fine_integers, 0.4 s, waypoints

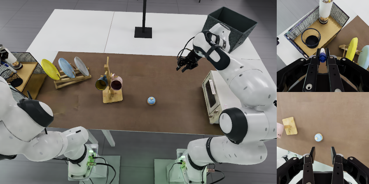R 494 -267 303, -2 42 -91, 4 -91 -42, 42. L 405 818 401, 42 34 -84, 73 -68 8, 15. Camera -183 -1 1040, 55 1 -84, 4 -100 2
49387,-26664,30332,-27085,-651,150,4157,40549,81796,40075,-26277,-11713,-8165,1523

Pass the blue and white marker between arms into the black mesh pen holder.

49312,-26743,30198,-27077,-624,187,4189,41046,88426,40838,-25131,-11832,-7892,7
